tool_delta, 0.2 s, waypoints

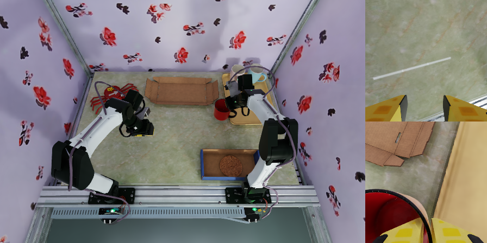R 252 834 608, -16 86 49, 94 -1 34, 7. L -152 812 418, 34 94 4, 93 -34 -11, 34. Camera 949, 1 86 51, 100 -1 0

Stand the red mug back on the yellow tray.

R512522484503506499493 L516497504510504514501
